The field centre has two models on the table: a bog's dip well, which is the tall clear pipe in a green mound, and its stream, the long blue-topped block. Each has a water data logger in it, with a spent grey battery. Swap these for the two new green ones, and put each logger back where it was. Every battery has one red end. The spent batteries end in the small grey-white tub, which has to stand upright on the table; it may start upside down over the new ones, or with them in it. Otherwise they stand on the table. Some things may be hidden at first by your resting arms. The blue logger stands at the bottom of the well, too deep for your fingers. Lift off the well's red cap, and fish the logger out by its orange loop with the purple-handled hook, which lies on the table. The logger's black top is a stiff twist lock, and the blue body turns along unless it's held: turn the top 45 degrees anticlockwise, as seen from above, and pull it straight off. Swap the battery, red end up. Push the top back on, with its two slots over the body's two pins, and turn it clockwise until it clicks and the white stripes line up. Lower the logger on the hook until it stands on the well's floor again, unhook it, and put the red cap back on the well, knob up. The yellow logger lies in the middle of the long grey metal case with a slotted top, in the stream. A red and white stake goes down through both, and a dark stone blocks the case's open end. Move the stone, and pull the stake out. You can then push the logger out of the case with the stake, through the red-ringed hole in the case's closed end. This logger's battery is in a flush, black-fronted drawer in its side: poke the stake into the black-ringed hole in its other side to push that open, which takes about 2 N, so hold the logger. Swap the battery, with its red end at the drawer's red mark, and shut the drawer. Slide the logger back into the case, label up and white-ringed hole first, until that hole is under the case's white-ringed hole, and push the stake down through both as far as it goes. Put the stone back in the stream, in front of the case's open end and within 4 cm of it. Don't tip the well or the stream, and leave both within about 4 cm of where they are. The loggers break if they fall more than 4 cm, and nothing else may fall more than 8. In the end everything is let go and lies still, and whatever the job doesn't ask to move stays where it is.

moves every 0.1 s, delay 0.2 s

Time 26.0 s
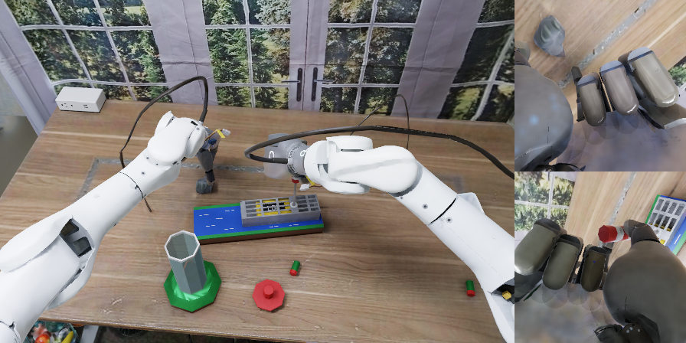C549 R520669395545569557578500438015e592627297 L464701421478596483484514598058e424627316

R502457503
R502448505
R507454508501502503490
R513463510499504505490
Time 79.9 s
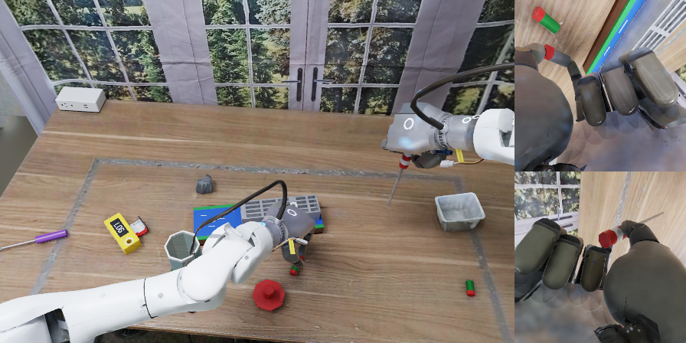C549 R574647386538581545567509426012e615604270 L524702361503600500528499596031e415647297

L516523492500504502490
L507522497
L502514498500501500514
L501506498499501500514
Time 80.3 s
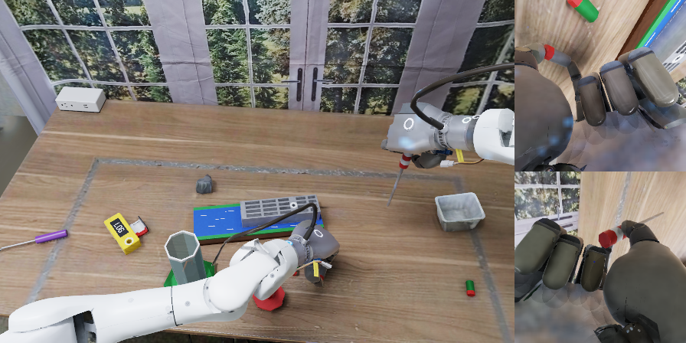C549 R574647386538581545567509426012e615604270 L534711355500600500537500593031e422649298

L501500499500500500514
hold
hold
L502499499
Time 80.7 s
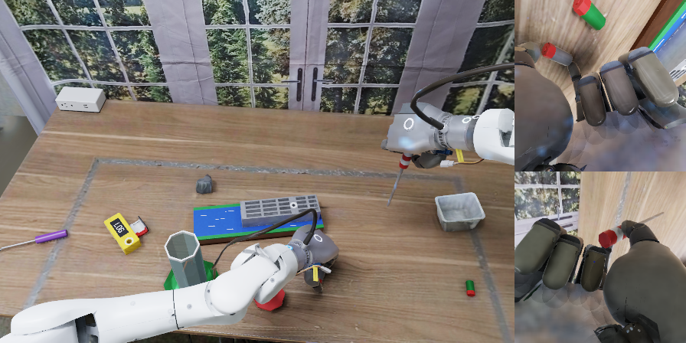C549 R574647386538581545567509426012e615604270 L534714355500600500538500593039e423650297

L502499499
hold
hold
hold
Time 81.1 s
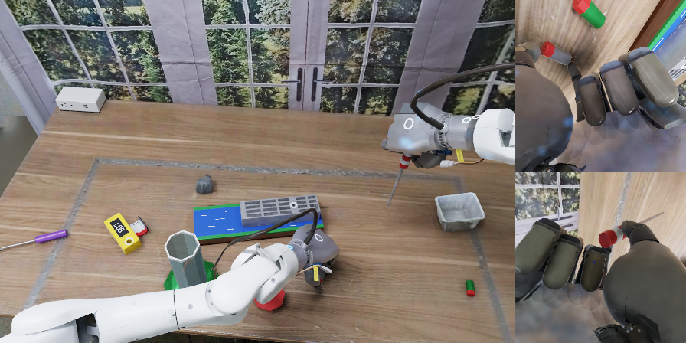C549 R574647386538581545567509426012e615604270 L534714355500600500538500593039e423650297

hold
L500489500
L499478500
L493476505
L486480509
L473488512500499500506
L465492515500498500506
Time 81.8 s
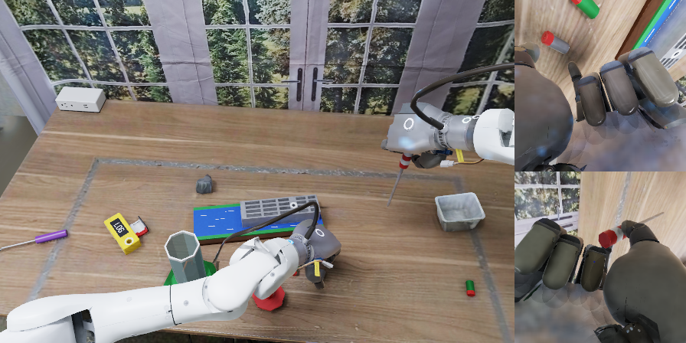C549 R574647386538581545567509426012e615604270 L533707354500600500538501592039e421648298

L466495516501497500505
L472496513
L486498505
L494499503
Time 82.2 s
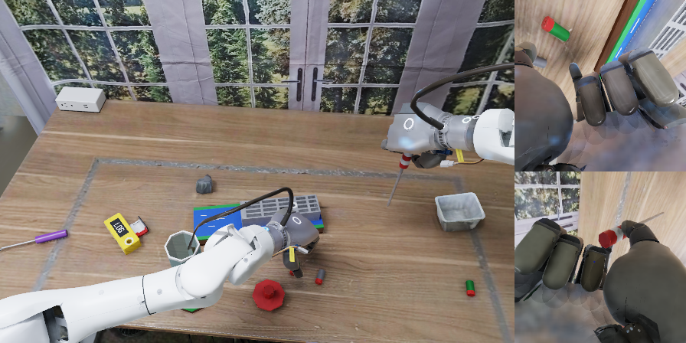C549 R574647386538581545567509426012e615604270 L521704359500600500536500593046e412646298

hold
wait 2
L500508501500501500500
L500517501500503500500
L499521500
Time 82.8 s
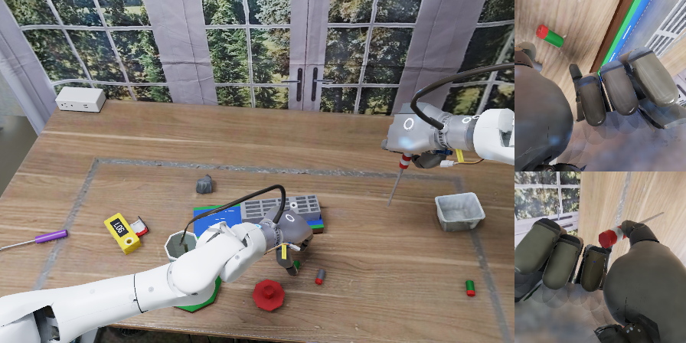C549 R574647386538581545567509426012e615604270 L519704360500600500536500593046e410645297

L500521499
L501519498
L500518498
L500511499499501500460
